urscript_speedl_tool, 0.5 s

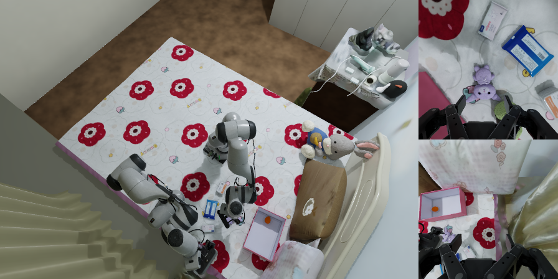R -3 1297 -97, 39 88 -29, -61 1 -80, 90. L 158 1609 143, 3 100 -3, -50 3 86, 80. Camera 1729, 0 91 41, 100 0 0

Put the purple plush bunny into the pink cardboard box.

speedl(in_tool([0.000, 0.000, 0.000, 0.00, 0.00, 0.00]), a=5) # right
rq_move(0) # right
speedl(in_tool([-0.001, 0.000, 0.018, -0.01, 0.00, 0.01]), a=5) # left
rq_move(28) # left
